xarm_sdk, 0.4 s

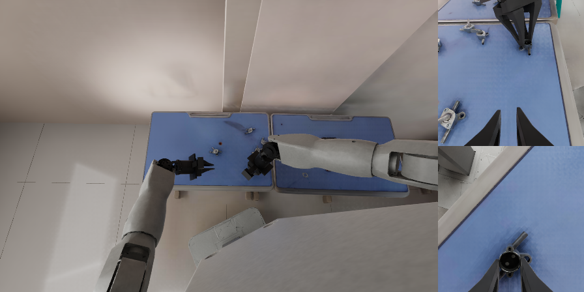R 317 -209 11, -9 34 -94, 96 29 1, 20. L 405 -46 59, -28 -85 -44, -93 35 -9, 15. Base. Head -26 70. Camera 180 29 975, 31 -15 -94, -43 -90 0
right.set_servo_cartesian([317.1, -209.2, 11.5, 179.5, -20.4, 107.2])
right.set_gripper_position(188)
left.set_servo_cartesian([405.3, -46.1, 59.2, -168.7, -63.1, -120.7])
left.set_gripper_position(137)
base.move(0.0, 0.0, 0.0)
head.move(-26.0, 70.2)

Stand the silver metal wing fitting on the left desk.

right.set_servo_cartesian([317.5, -209.6, 10.4, 179.5, -20.4, 107.1])
right.set_gripper_position(344)
left.set_servo_cartesian([405.4, -46.2, 59.3, -168.8, -63.2, -120.5])
left.set_gripper_position(145)
